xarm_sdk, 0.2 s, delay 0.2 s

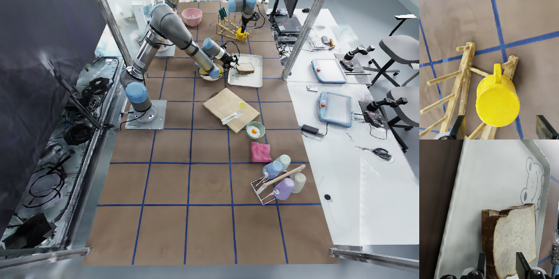R 637 75 54, 73 12 -67, 66 11 74, 37. L 709 435 148, 0 51 -86, -21 -84 -50, 78. Camera 423 -1126 1010, 1 49 -87, 100 0 1
right.set_servo_cartesian([637.3, 75.0, 53.6, 132.1, -0.2, 99.4])
right.set_gripper_position(357)
left.set_servo_cartesian([709.4, 434.7, 148.3, -149.9, 6.0, -10.3])
left.set_gripper_position(754)

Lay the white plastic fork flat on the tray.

right.set_servo_cartesian([627.2, 73.5, 88.4, 132.0, -0.2, 99.4])
right.set_gripper_position(351)
left.set_servo_cartesian([709.4, 434.6, 148.2, -149.8, 6.0, -10.2])
left.set_gripper_position(752)
